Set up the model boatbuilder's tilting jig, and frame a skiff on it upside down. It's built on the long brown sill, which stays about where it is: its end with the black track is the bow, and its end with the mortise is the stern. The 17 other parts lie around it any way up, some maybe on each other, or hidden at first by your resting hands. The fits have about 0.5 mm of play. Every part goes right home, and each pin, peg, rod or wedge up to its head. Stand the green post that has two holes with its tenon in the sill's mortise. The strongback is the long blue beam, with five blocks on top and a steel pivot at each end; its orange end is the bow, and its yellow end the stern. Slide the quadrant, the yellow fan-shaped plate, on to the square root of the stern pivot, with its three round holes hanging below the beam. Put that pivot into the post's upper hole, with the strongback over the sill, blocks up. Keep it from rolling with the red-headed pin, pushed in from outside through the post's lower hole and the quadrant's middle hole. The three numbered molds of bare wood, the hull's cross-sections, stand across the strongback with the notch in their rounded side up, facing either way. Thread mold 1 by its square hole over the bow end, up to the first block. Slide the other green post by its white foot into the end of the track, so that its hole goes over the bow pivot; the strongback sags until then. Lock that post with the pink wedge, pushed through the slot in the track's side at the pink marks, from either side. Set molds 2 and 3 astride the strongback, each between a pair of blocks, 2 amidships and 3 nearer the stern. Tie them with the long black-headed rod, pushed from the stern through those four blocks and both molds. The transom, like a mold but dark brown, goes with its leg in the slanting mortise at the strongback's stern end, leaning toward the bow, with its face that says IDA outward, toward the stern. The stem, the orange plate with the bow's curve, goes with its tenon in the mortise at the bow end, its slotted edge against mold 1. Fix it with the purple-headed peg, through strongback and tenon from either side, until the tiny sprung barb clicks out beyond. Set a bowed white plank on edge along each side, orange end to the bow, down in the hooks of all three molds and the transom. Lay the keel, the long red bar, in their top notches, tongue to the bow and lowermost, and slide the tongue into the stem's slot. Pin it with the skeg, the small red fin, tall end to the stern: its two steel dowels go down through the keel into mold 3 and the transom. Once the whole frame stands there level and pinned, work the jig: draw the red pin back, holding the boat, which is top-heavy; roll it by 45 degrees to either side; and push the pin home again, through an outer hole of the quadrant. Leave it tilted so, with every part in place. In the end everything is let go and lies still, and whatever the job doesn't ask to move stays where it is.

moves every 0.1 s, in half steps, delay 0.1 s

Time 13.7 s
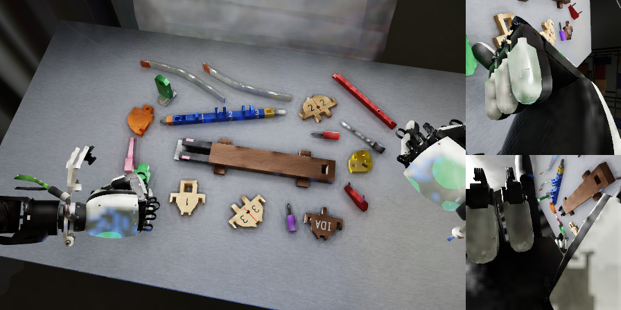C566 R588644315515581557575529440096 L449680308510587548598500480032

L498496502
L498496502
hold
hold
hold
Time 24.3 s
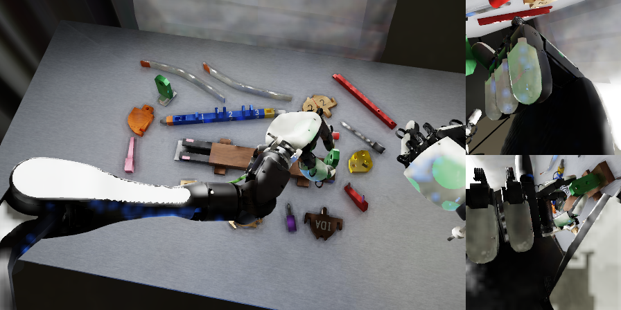C566 R588644315515581557575529440096 L547671322586550490513498599032

L497508496
L496510499
L496514499
L496516501
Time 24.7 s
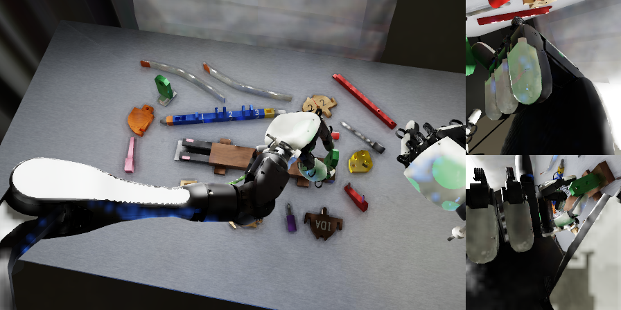C566 R588644315515581557575529440096 L547671322587549490513497599032

L494520499
L494522499
L492520500
L490520500
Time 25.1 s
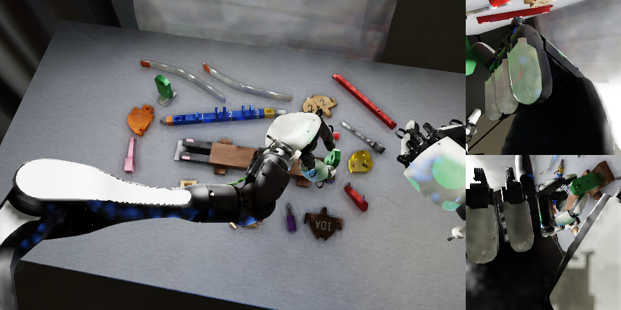C566 R588644315515581557575529440096 L547671322587548491512496599032

L490520500
L489520498
L489520498
L489520498
L489520498
L489520498
L489520498
L489520498
L489520498
L489520498
L489520498
L488514500
L486508503
L486504503
L488500502
L492496500
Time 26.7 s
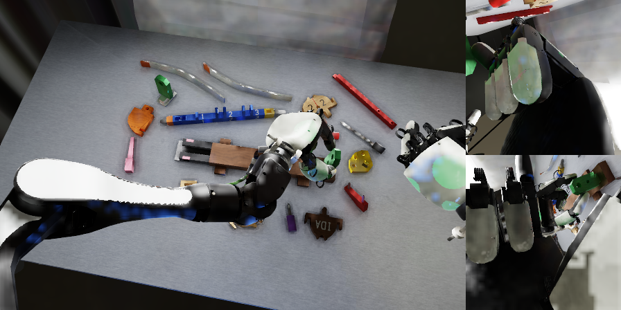C566 R588644315515581557575529440096 L547671322587549491512497599032

L490492502
L494498499
L500502498
L498504498
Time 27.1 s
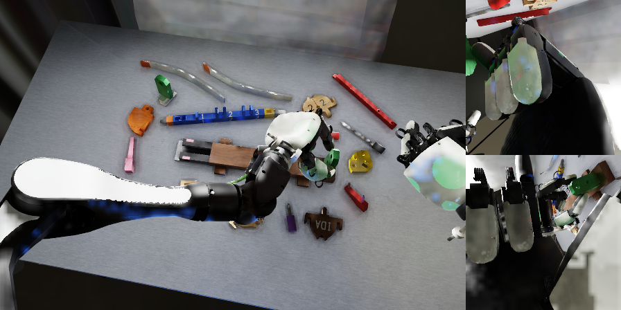C566 R588644315515581557575529440096 L547671322586550490512498599032

L492506500
L490506502
L491508504
L495508503
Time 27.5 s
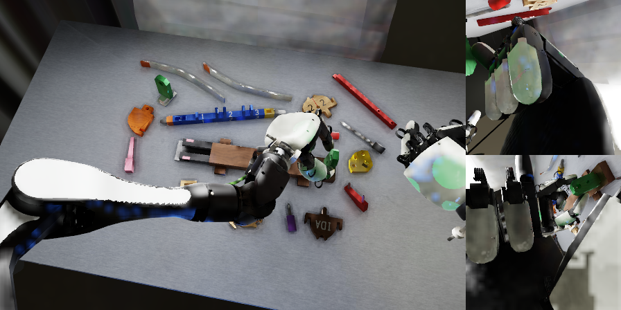C566 R588644315515581557575529440096 L547672322587549491512497599032

L498510502
L498510502
L498512500
L492514500
